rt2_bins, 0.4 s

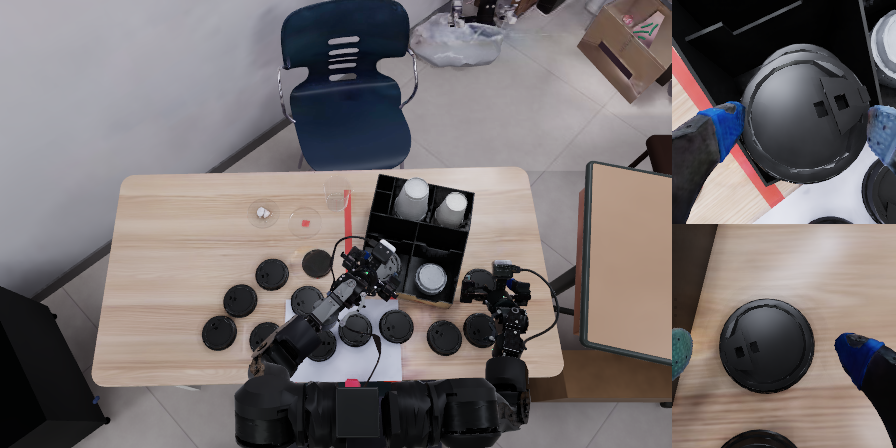R 329 -349 63, 68 -3 -73, -5 -100 0, 94. L 354 -70 111, 51 -42 -75, -64 -77 -1, 75. Camera -20 46 1293, 38 0 -92, -1 -100 0

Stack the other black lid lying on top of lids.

0 130 130 109 127 115 139 0 139 118 120 128 128 128 86
